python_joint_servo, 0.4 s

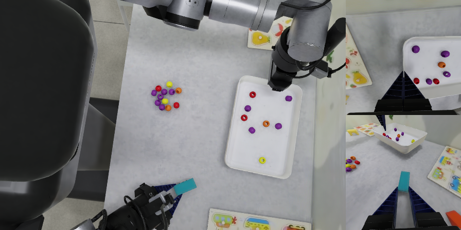R joints 22 -46 31 -122 -21 17 -93, 246 -133 44, 63 52 -57, 64 -77 0, 30. L joints -55 23 -10 -51 35 89 84, 481 203 57, 7 -13 -99, -9 -99 13, 2. Camera 230 -78 923, -2 17 -98, 99 12 0
right.servo_j([0.386, -0.810, 0.548, -2.134, -0.366, 0.293, -1.629])
right.gripper.move(0.030)
left.servo_j([-0.963, 0.403, -0.175, -0.883, 0.615, 1.552, 1.463])
left.gripper.move(0.002)

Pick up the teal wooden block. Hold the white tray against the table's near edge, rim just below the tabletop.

right.servo_j([0.388, -0.808, 0.545, -2.137, -0.363, 0.299, -1.627])
right.gripper.move(0.000)
left.servo_j([-0.909, 0.422, -0.167, -0.988, 0.624, 1.598, 1.438])
left.gripper.move(0.000)
